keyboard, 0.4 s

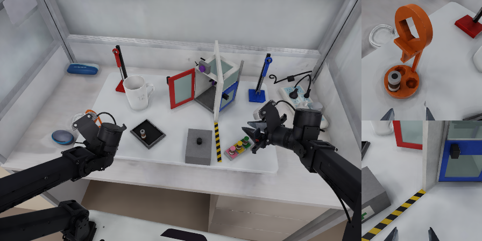R 204 599 447, -63 43 65, 72 0 69, 28. L -279 635 452, -32 51 80, 83 -25 50, 27. Camera 710, -2 78 62, 100 2 0

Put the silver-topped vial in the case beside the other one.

L> a10 f15 k1 e2 j6
